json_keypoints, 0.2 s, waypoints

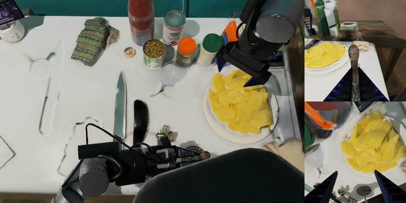R 345 -293 142, -1 0 -100, -79 -61 1, 82. L 155 -114 123, -16 -97 -19, -99 17 0, 14. Camera 153 19 788, 28 -9 -96, -30 -96 0
{"right": {"points": [345.6, -292.9, 262.2, 385.0, -261.7, 141.9, 304.4, -324.1, 142.5]}, "left": {"points": [175.2, 2.5, 145.7, 138.8, -110.9, 123.2, 172.1, -116.5, 123.2]}}

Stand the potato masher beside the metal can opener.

{"right": {"points": [346.1, -292.7, 262.1, 385.9, -261.9, 141.7, 304.6, -324.2, 142.5]}, "left": {"points": [176.9, 6.4, 140.7, 146.8, -108.2, 119.2, 166.5, -111.6, 119.3]}}
